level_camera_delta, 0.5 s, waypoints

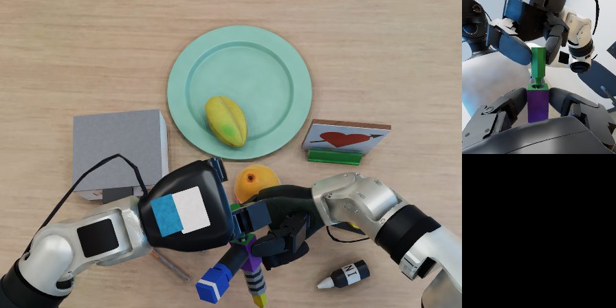R 5 564 39, -57 -55 -61, -80 55 25, 23, tips -7 65 133, -8 96 127, -46 39 61. L -6 528 77, 39 90 22, 92 -40 0, 13, tips 1 75 122, 2 95 128, 44 45 57. Camera 728, -2 96 27, 100 2 0

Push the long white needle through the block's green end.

R501500500500500500479t500501500i500501500 L504512487498501501487i500500500
